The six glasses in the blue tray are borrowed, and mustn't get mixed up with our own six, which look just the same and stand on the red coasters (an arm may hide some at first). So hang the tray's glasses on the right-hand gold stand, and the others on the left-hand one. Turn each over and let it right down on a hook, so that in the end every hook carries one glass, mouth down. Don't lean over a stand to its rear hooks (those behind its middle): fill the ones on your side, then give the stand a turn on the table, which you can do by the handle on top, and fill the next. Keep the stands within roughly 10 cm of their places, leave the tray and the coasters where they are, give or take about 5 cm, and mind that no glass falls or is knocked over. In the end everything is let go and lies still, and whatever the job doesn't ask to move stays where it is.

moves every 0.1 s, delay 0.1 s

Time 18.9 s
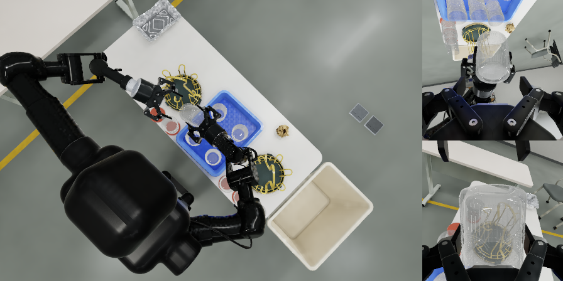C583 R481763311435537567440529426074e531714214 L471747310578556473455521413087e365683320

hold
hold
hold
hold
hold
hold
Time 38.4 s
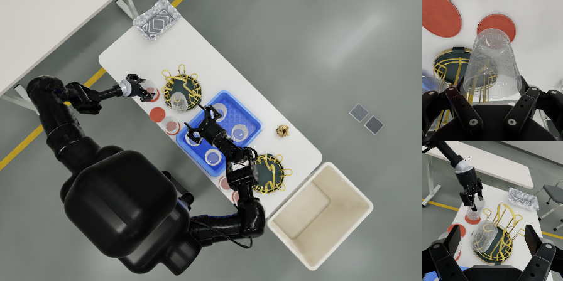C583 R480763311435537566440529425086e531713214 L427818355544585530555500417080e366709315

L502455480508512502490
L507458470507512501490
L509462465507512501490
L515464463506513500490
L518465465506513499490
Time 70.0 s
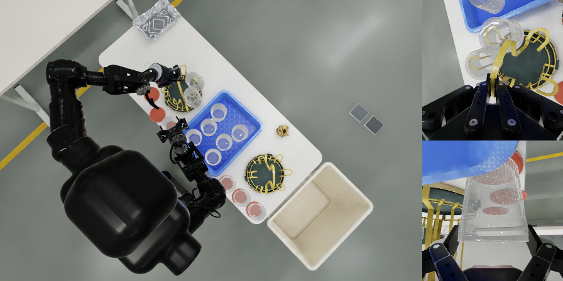C583 R448828315462564566587500550086e503753231 L465797355547587513574453547008e384708327

L501499501497495499500e505493504
L500498504
L499499503
L499499503
L499499502
L499499502
L499499502
L499499502
L500499502
hold
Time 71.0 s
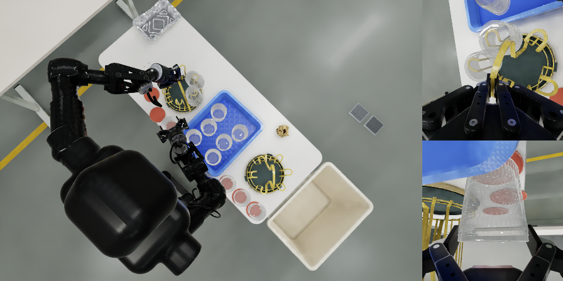C583 R448828315462564566587500550086e503753231 L466797355547587512571454554008e385707327

hold
hold
hold
R500500500500500500473 L500499500500500500533
R500500500500500500473 L500499500500500500533
R500500500500500500480 L500501499500500500523
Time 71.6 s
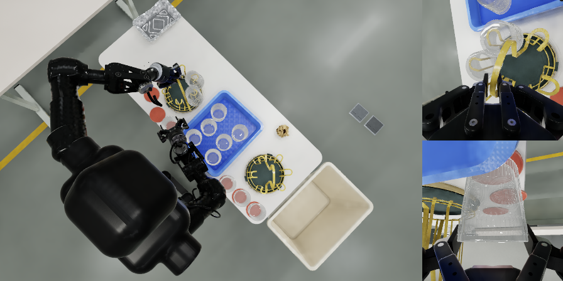C583 R448828315461564566586500550080e503753231 L466796355548587513570454554025e385707328

R500500500500500500480 L499502498500500500506
R500500500500500500480 L500501498
L500501498
hold
R500494500 L499500499
R500489500 L499499499
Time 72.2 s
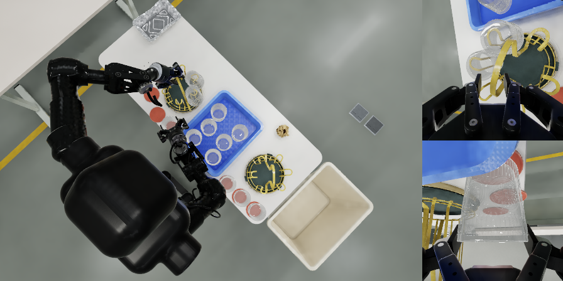C583 R448828315461564566586500550080e503752230 L466796355548587513570453554039e385706328

R501479501 L496493499
R502474501 L492487499
R504463500500501501490 L488480499e490476503
R508456498499502502490 L486476499500501499500e487471502
R517457493498503504490 L491470504502504495500
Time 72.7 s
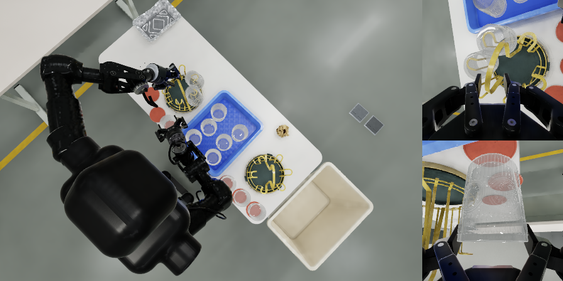C583 R448815314461565565587502550080e509748228 L462792353547587511571454554039e382701328

R525463488497503506490 L491473502502506493500
R534467487497505507490 L491475499501507492500
R538466489497506508490 L493473498501507491500
R540463494497506510490 L497472498502508490500
R542460500497506512490e522466482 L500471497502509490500
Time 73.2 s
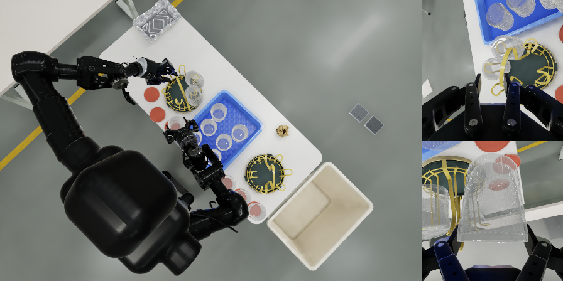C583 R462797308457564564589518542080e521738218 L461777351562578506569442543039e370688324

R541457507499507513490e518466487 L505470496502509489500
R540456512500507513490 L510469496503509488500
R535456515501507515490 L513471494504508488500
R533456517503508516490 L514472493504508487500
R529460517504508516490 L515474491505508487500
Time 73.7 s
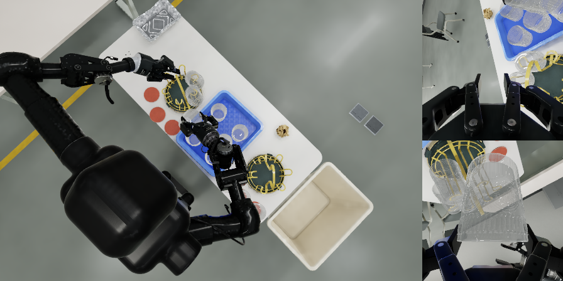C583 R480775312448552568585543532080e529726212 L467761347578562497560426528039e364680319

R527463516504507516490e503489498 L513476492506506487500
R523466514505507517490e502492499 L512479488507505487500
R522469514506507516490 L510482487507505487500
R519472512506507516490 L509484487508504487500
R517472512506508516490 L508485487509502486500
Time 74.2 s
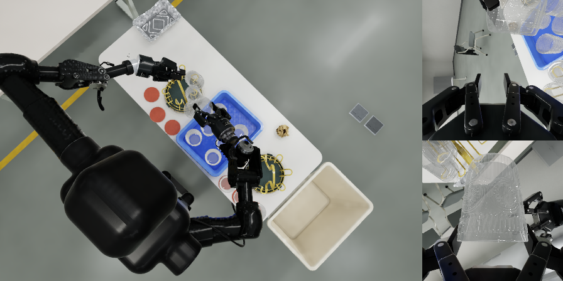C583 R492757320445529578571565526080e529724210 L475749342591542495542410510039e363680318

R514475510506507517490 L506486485510502485500
R513476509507506517490 L505487485510501486500
R513478509507507517490 L504489488508500487500
R512479508507507517490 L504489489508500488500
R511481506507506517490 L503491491508499489500
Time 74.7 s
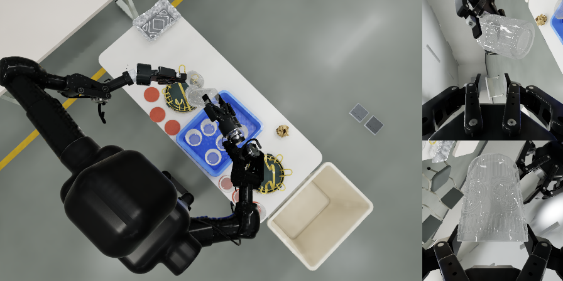C583 R499745325451504587552581526080e528729209 L478740336598518498518402491039e363688319

R511482506508506517490 L504490491507499490500
R510482505508507517490 L504491492506499491500e496526493
R510483505507507517490 L503490494506499491500e494528490
R506488503505504512490 L498503496502498496500
R503492501504502507490e491516499 L499503498
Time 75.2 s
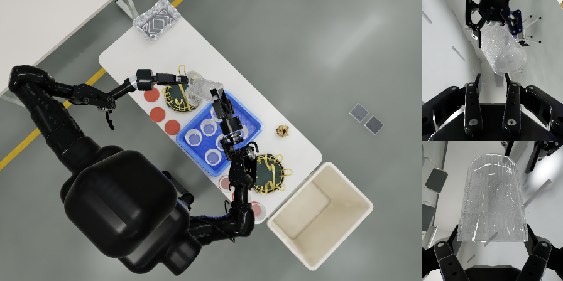C583 R504737327464480591530590532080e524736209 L480734332600501501501403477039e363698317

R504493501503503506490e491516498
R504495501502503506490 L501498500501500499500e495509493
R502494500502501505490 L501498500e494511491
R502494501502501504490 L498506499499499500500
R501495501502501503490 L498503499
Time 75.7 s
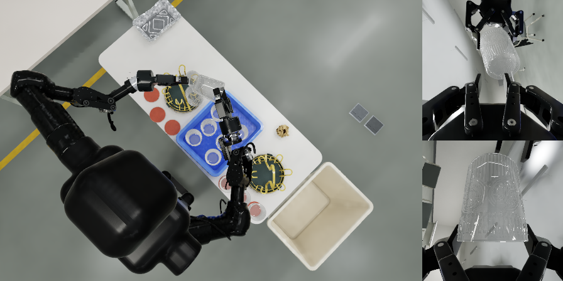C583 R506734328469474591523591534080e521742209 L480734332600499501499403476039e361702314

R505491501504504509490e489516500 L501497499502499497500
R508487501507506515490e483523501 L502492498504499495500e497517490
R504491501505503511490 L501495499502500496500e497514491
R500496500502500504490 L499505499
R501497499 L500502500
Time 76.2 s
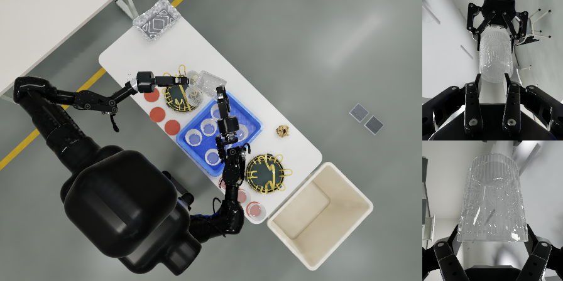C583 R508731329479464591512591539080e517747210 L480732331600494501495404472039e360707312

R501498500
R500498500
R500497500
R500497500
hold
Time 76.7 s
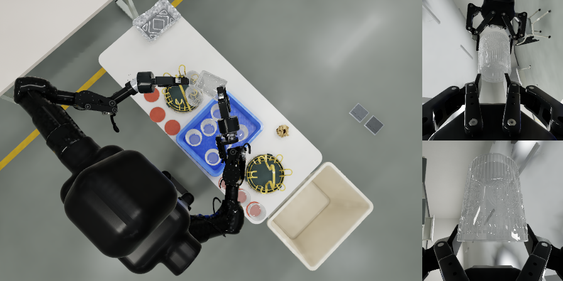C583 R509731329479464591512591539080e517747210 L480732331600494501495404473039e361707312

hold
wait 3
L500500500500500500540
L500500500500500500540
L500500500500500500529
L500500500500500500511
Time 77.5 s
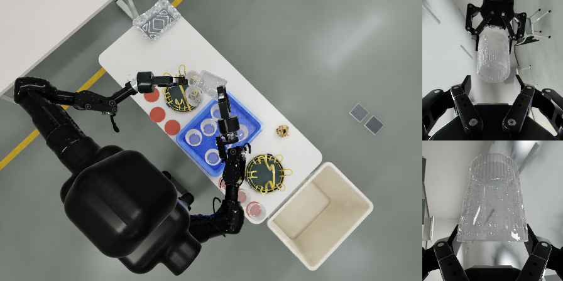C583 R508731329479464591511591539080e517747210 L480732331600494501495404473075e361707312

hold
hold
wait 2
L513500500
L524500500
L520497499
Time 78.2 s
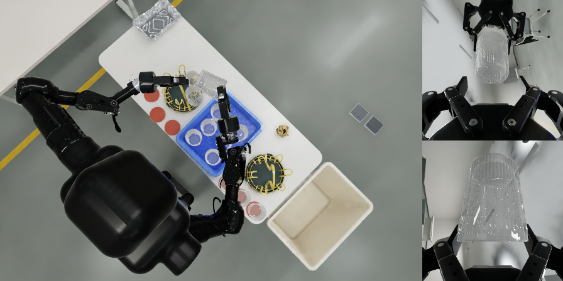C583 R508731329479464591511591539080e517747210 L484733331600495502496404473081e362709312

L517497500e506517496
L516499500e506517495
L514500499
L512499500
L508498500
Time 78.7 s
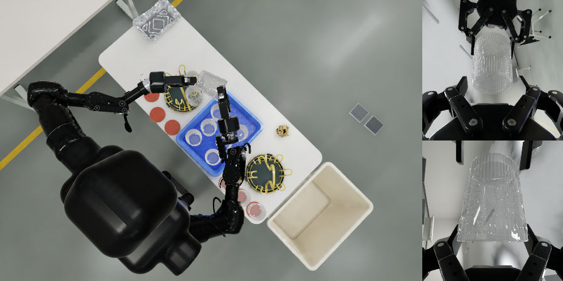C583 R508731329479464591511591539080e517747210 L492732331600494502495404473081e366716311

L506500500
L507500500e502509495
L508500500e503510495
L507501499
L507501500
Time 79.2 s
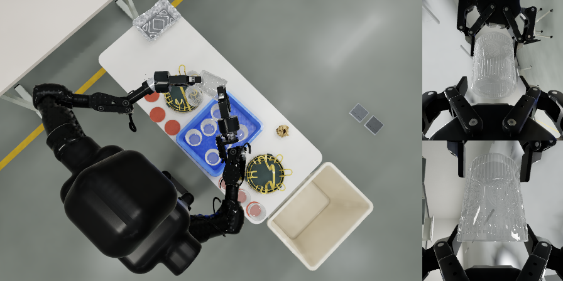C583 R508731329479464591511591539080e517747210 L496732331600494502495404473081e368720311

L505499500
hold
hold
hold
hold
L500500500500500500473
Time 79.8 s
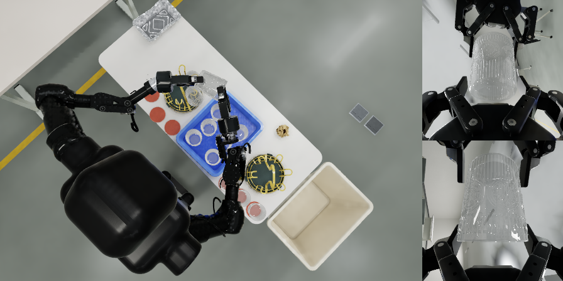C583 R508731329479464591511591539080e517747210 L497732332600494502495404473081e369721311

L500500500500500500473
L500500500500500500483
L500500500500500500488
L500500500500500500488
L500500500500500500488
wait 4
R499500500500500500514
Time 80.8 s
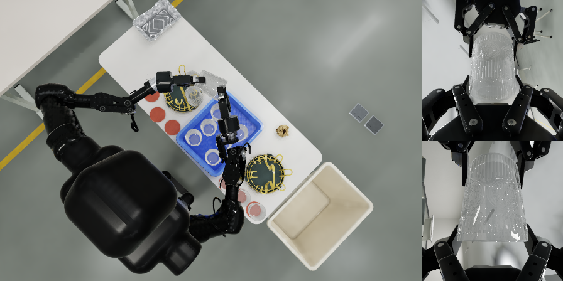C583 R509731329479463591511591539080e517747210 L497732332600494502495404473068e369721311

R499500500500500500507
R499500500500500500506
R501501500
hold
hold
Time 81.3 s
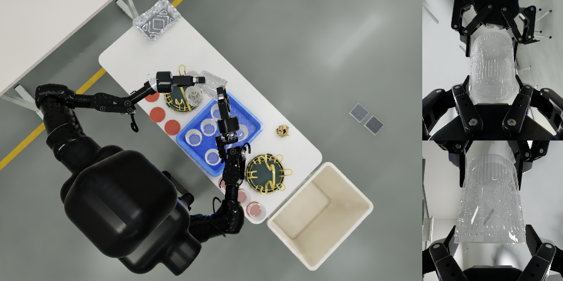C583 R508730329479463591511591540086e517747210 L497732331600495502495404473068e369720311

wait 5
L490499505
L481498510
L475500513503500504490
L474502512505501506490
L479507507509503510490e484473500
L485514503512505514490e487474501
